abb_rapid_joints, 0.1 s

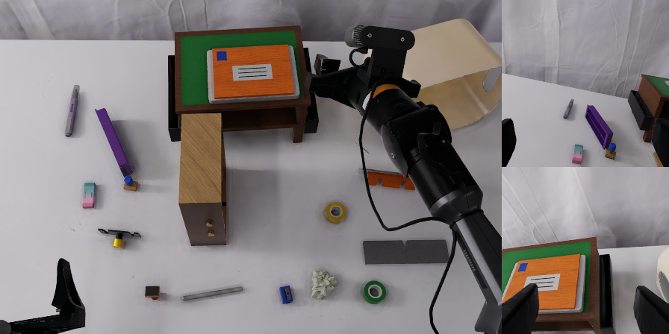R joints 13 99 -89 -8 26 28, 491 -122 315, 83 25 -49, 12 -96 -26, 70. L joints 5 4 0 -21 1 8, 192 318 230, 99 13 -2, 13 -98 17, 100. Camera -9 8 972, 45 1 -89, 2 -100 0
T_ROB_R: MoveAbsJ [13.4,99.0,-89.5,-7.8,26.4,27.6], vmax, fine, tool0;
T_ROB_R: g_MoveTo 70.3;
T_ROB_L: MoveAbsJ [5.2,4.5,0.2,-20.6,1.2,8.4], vmax, fine, tool0;
T_ROB_L: g_MoveTo 99.8;

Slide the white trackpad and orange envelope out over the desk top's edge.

T_ROB_R: MoveAbsJ [14.4,107.2,-97.6,-7.3,27.4,29.4], vmax, fine, tool0;
T_ROB_R: g_MoveTo 67.0;
